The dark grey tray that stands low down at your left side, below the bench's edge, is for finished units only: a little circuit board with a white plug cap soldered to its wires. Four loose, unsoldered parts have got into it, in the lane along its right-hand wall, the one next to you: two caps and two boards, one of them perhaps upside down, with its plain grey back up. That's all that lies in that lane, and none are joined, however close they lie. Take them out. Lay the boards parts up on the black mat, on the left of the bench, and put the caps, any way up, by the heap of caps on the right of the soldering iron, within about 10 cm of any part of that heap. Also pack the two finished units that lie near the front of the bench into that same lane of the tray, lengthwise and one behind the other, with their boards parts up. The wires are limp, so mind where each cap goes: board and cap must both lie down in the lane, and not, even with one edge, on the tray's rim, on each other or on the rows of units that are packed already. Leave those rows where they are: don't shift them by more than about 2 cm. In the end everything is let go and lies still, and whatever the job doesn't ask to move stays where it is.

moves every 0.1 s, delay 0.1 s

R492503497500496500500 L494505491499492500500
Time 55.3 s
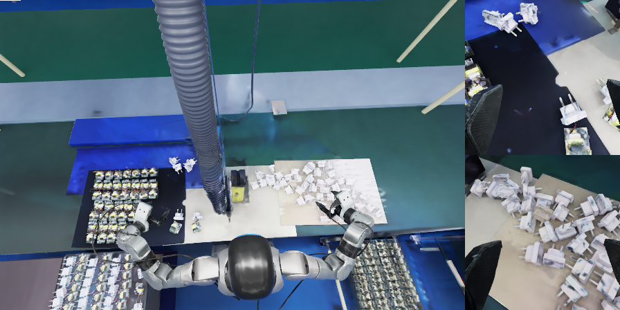C566 R596723303459563566587504550083e591707237 L422721292536557574592492462082e436714227

R483505495500492500500 L488510481498484500500
R476507493500488500495 L483513474497478501491
R473507492501486500495e499497488 L481511474497477502491e510505472
R473507492501486500495e500494487 L481511474497477502491e511503473
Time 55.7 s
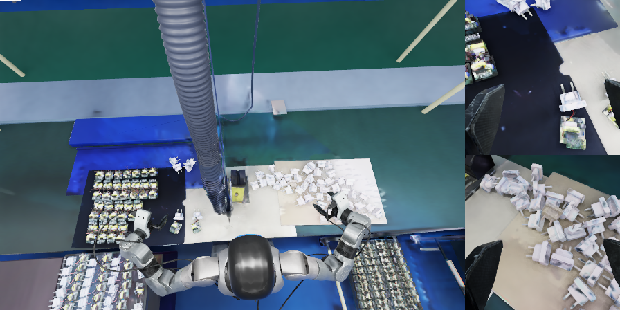C566 R591726301453563562581504558079e591708235 L418726285519561577598492482074e439716222

R472506493501486500500 L483510475498478501495
R471504495502486500500 L484510476498478501493
R472505493501487500500 L482511474497478501495
R473507491501487501500e500496492 L481513471496478502493
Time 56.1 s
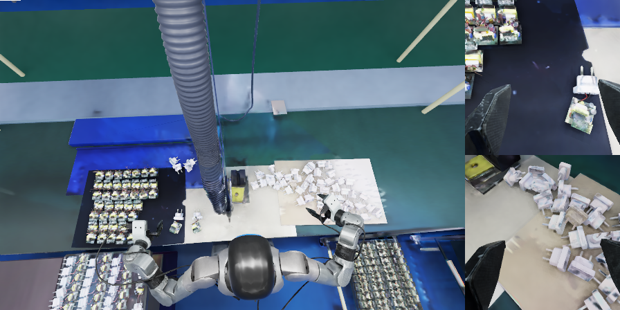C566 R582728298445563554572502570077e591707232 L413730276499562578599491508066e444719215

R473507491501487501500e501494492 L480514470496477502495
R473506492501486501494 L480514470495477502493
R472504493502486501494 L480514470495476502495
R473506492501487501494 L481514469495476502493
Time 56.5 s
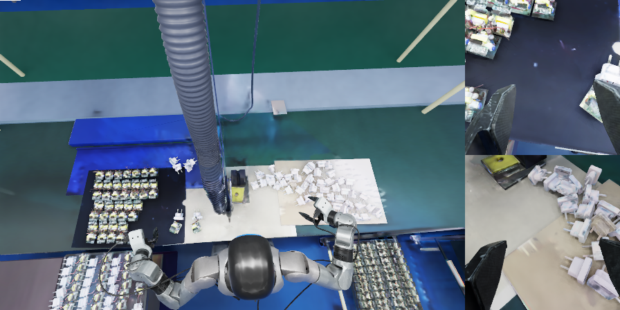C566 R573731295437563545559502581071e591706230 L407736266476566571592492538057e450723212

R473506491501487501500 L482514470495477502495
R473508491500487501500e501495498 L483514471496477501495
R474508491500487500500e502493499 L484514472496477501500
R473507491500487501500 L486515473496476501500
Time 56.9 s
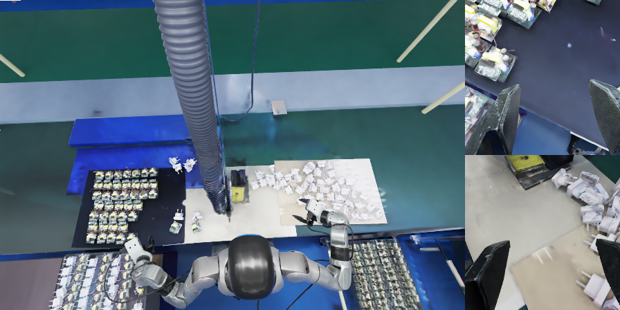C566 R564733292431564535546501589069e591706230 L402741257458568560578494562052e454727214

R472506491501487502500 L487514474496476502500
R473506491501487501494 L488514474496476501495
R474507491501487501494 L489514475496477501495
R475507491500487500494 L490514476496477501500
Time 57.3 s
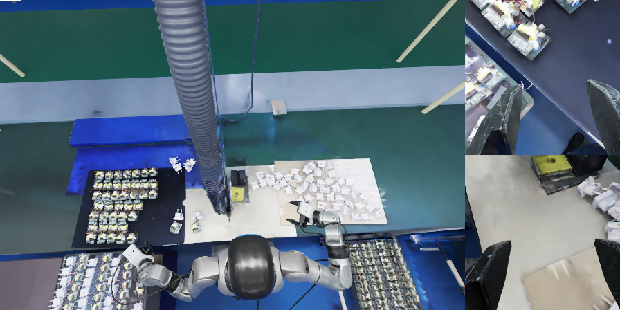C566 R555735289426563525533501595064e591705231 L399746250444569545558495581047e458732218

R474507491500487500500e502497507 L492515477496477501500
R474508491500487500500e503497507 L493513478497477501500
R474508490500487501500 L494513478497477501500
R473507490500487502500 L495513479497477501500
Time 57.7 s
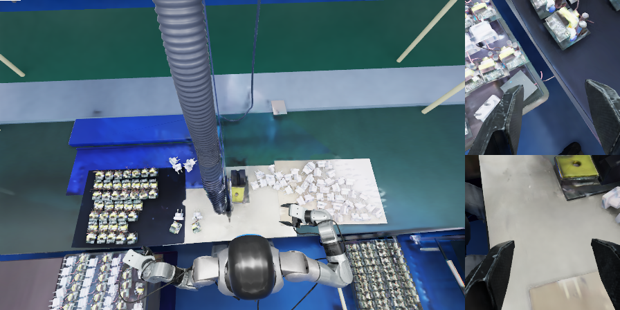C566 R548738287424563515520500598062e591705234 L397750245435569530537495593047e461735225

R474508490500487501500 L495513479497477501500
R474508490500487500494 L495514479497477501500
R474508489500487500494 L495514478496477501500
R474508488500487501494 L495515478496478501500
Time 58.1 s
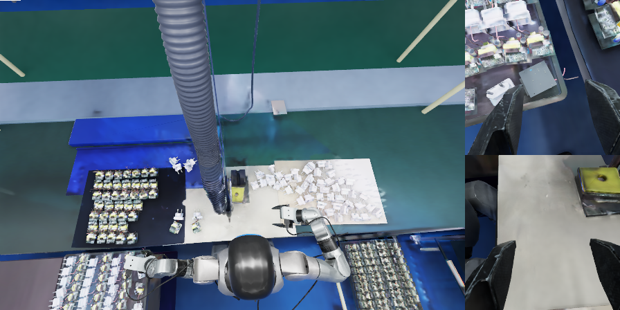C566 R540740284423563504505499600057e591707238 L395755239429570510509496599047e465738235

R474508489499488501500 L496515478496478501500
R475508489499488501500 L496515478497479501500
R478508490499489500500 L497513480497482501500
R482507491499491500500 L497510483497486501500
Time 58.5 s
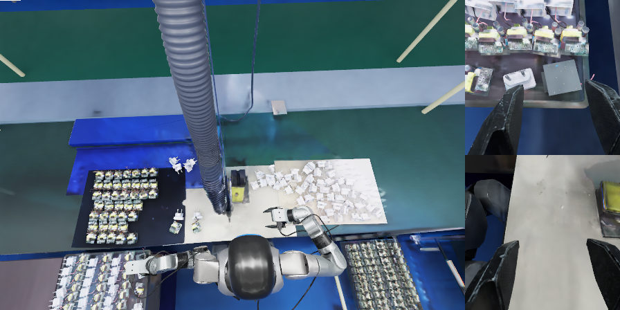C566 R531743281423563493490499599054e590710243 L395762231430570488480497598047e466738244

R485505492499493501500 L498508487497490501500
R488503493499495501500 L497506491497493501500
R489502494499496501500 L496503493498494502500
R490501495500496501500 L496502496498495502500
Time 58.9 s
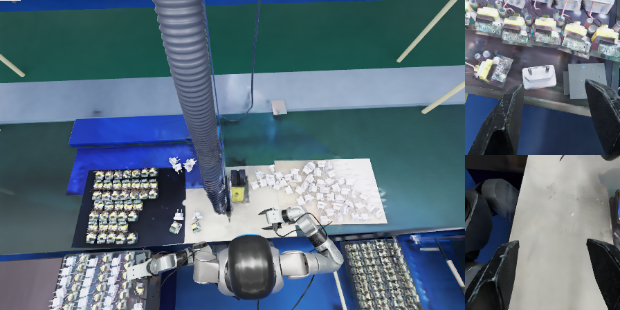C566 R529744279424564489485499599054e589711245 L395766227433571480470498595047e466737247

R490501496500496501500 L496500497498496502500
R491501496500495501500 L495500497498497502500
R491501496500496501500 L495500498499497502500
R493501496499497501500 L495498501
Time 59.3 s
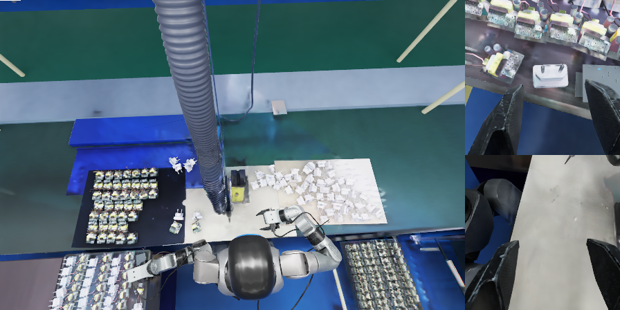C566 R526745278424564486481499598054e588712246 L396768224435571474462500593047e466737248

R495500497 L495495504
R496499498 L494494505499502503500
R497499498 L494494506499503502500
R497499498 L494494506499503502500
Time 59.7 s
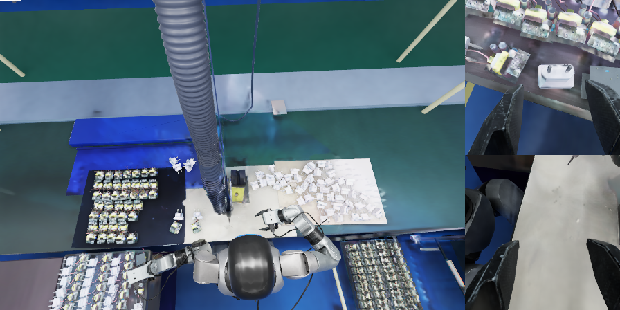C566 R526745278424564485480499598054e588713247 L395768224435570472461500592047e466737249

R497498498 L496495506499503502500
R498499499 L498497503
R498499499 L498498501
L499499500
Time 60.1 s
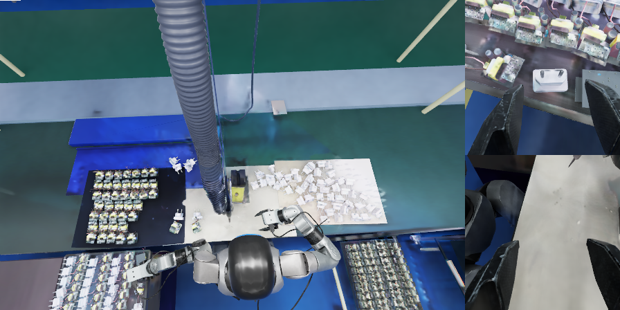C566 R525745278424563485480499598054e588713247 L394766225433569473463500593047e466737249

hold
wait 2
L497502497500498500500
L493504494500497500500
L490518493
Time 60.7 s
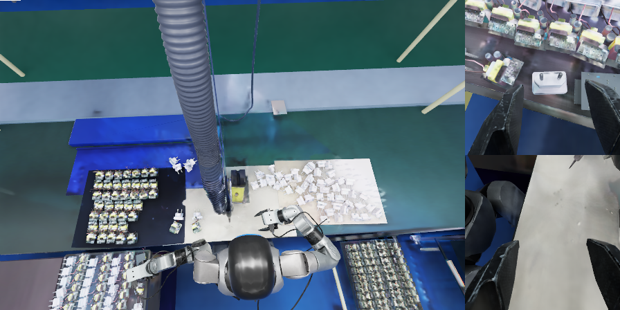C566 R525745278424563484479499598054e588713247 L393767225433569473462500593047e465737248

L490530494
L492531496
L494525498
L496512498501499500460
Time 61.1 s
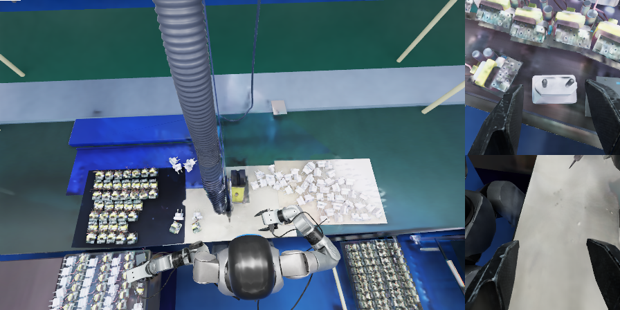C566 R525745278424563484479499598054e588713247 L390776223433569472462500592047e463737247

L498505498501499500460
L499501498500499500466
L499500498500499500466
L499500498500499500466
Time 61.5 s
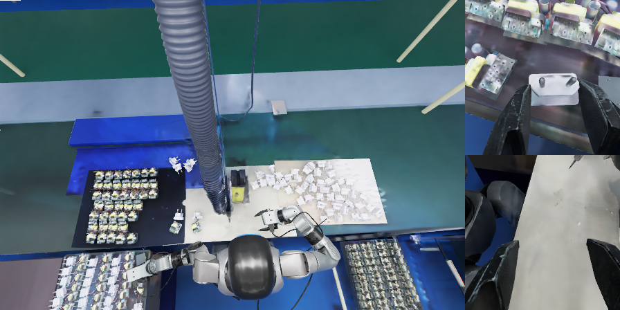C566 R525745278424563484479499598054e588713247 L390778224433569473461499592035e463736246

L502486499
L504473500
L504461499
L506461502
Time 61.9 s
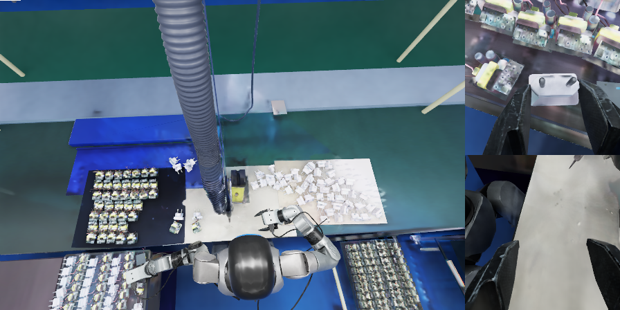C566 R525745278424563484479499598054e588713247 L390770223433569472460499592035e463736247

L505476502
L503488501
L501497501
L500498501
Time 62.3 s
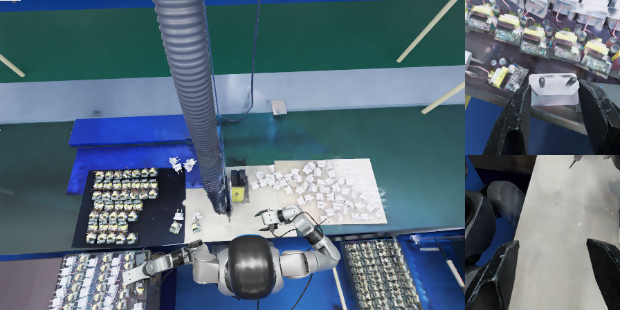C566 R525745278424563484479499598054e588713247 L392765223434570472460499592035e463736248

hold
hold
hold
hold
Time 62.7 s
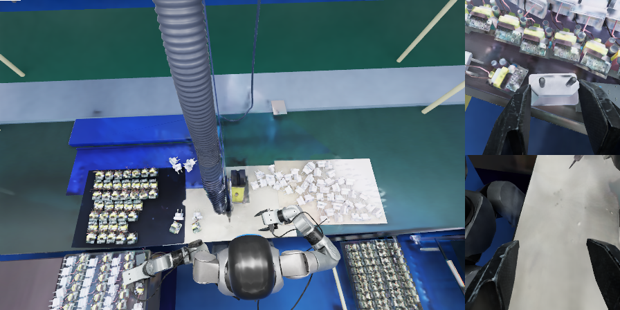C566 R525745278424563484479499598054e588713247 L392764223434570472460500592035e463736248

hold
hold
L503495506500508500490
L506491512500516500490
L509489517500522500490
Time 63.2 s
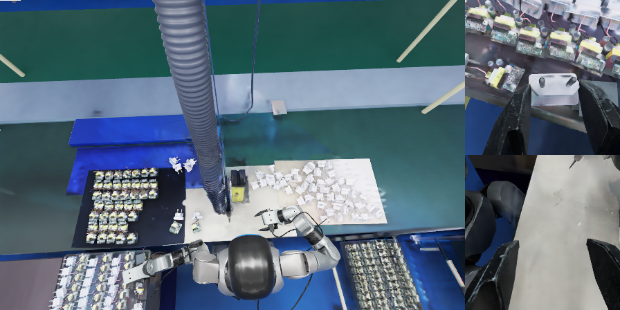C566 R525745278424563484479499598054e588713247 L392763225432569477468499595035e464737246

L510489518501523500490
L510490520501523500490
L510490521502523500490
L511490521502523499490
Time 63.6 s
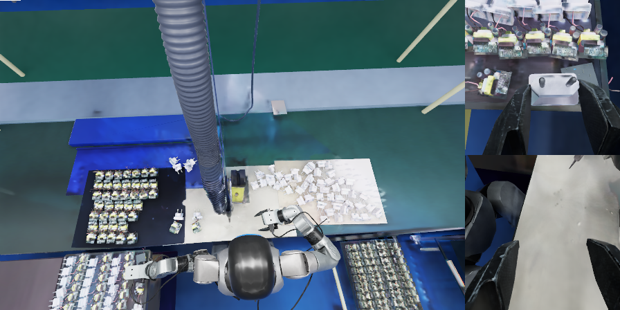C566 R525745278424563484479499598054e588713247 L396758231427569498498500600035e467738236

L511490520502523499490
L512490520502523499490
L512490519502523499490
L512490517502522499490
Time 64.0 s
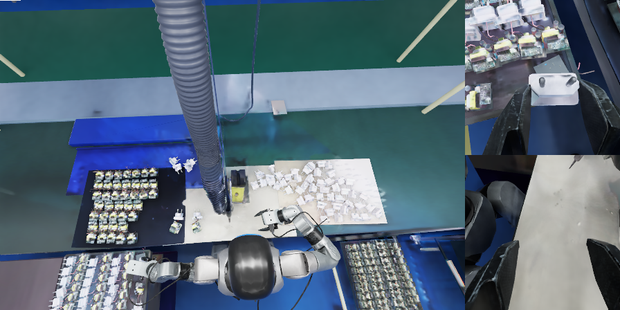C566 R525745278424563484479499598054e588713247 L399754238430569520527500596035e468737226

L511490517502522500490
L511488516502522500490
L511488515501522500490
L511487514501522501490
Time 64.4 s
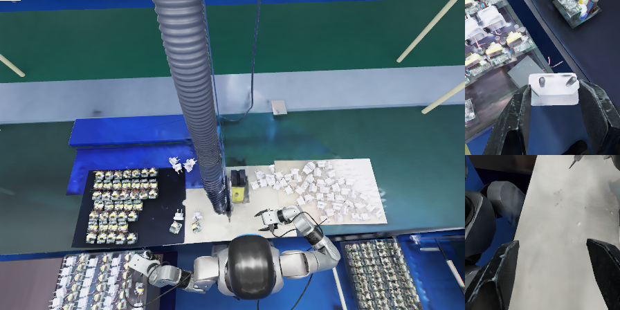C566 R525745278424563484479499598054e588713247 L403750244439569539552499585035e467735218

L512489514502522501490
L513489513502521501490
L512488512502521501490
L513489511501521500490
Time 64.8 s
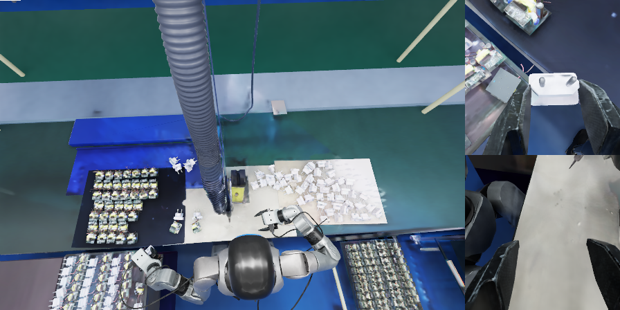C566 R525745278424563484479499598054e588713247 L407748250450568553571498570035e466732212

L514489511502521500490
L516491510502521500490
L516492508502520500490
L517492508502520501490
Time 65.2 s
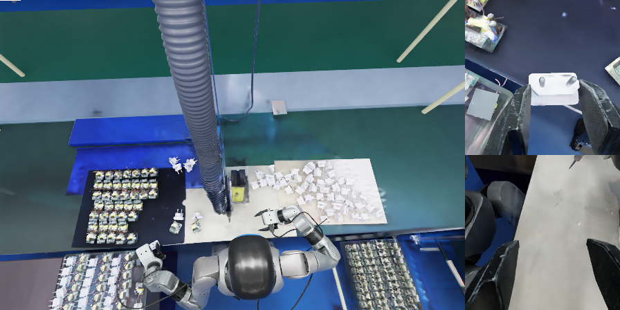C566 R525745278424563484479499598054e588713247 L413745255467567566588497547035e465728207

L518492508502520501490
L520493508502520501490
L520494507502520501490
L523495506502520500490
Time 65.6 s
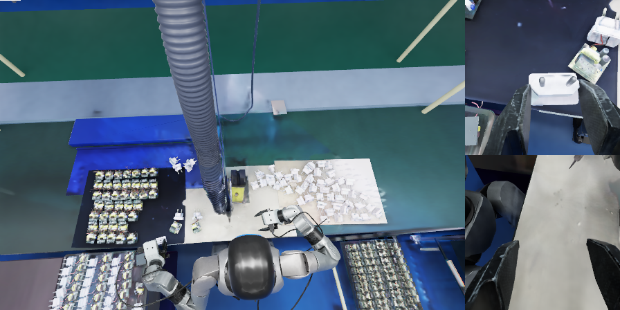C566 R525745278424563484479499598054e588713247 L422743260486566574598497521035e464726204

L524496506502521500490
L526497506503521500490
L527498506503520500490
L528499506503520500490
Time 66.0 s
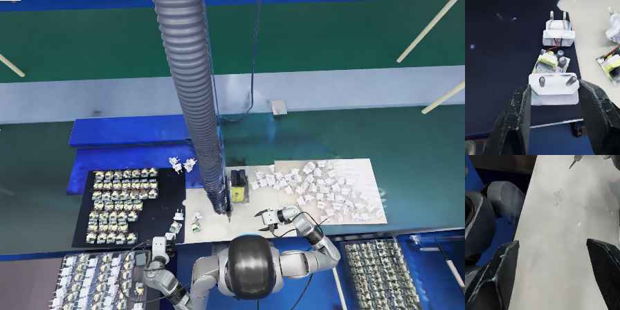C566 R525745278424563484479499598054e588713247 L432743265508564577600496493035e464724203

L529499506503520500490
L530499506503520501490
L529499505502520501490
L529500504502520501490e491490495
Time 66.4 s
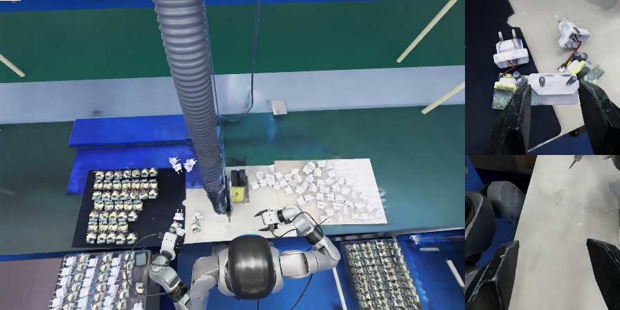C566 R525745278424563484479499598054e588713247 L445743269529560574594496466035e463724203

L529501503501520501490e489489495
L533501503502520500490
L534500504503520499490
L534501502502520500490
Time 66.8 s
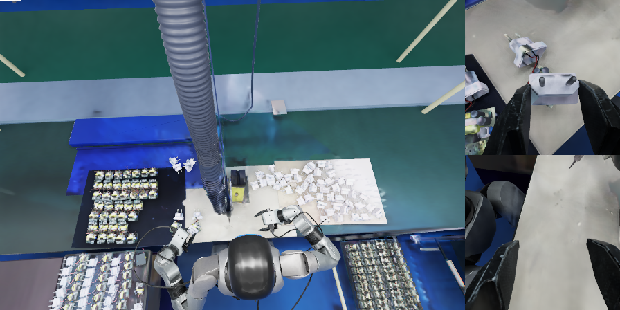C566 R525745278424563484479499598054e588713247 L457744271548560564581497442035e459722203

L534503501501520501490e487494503
L536504499501520502490e486492503
L538504497501520502490
L525502498501512500490
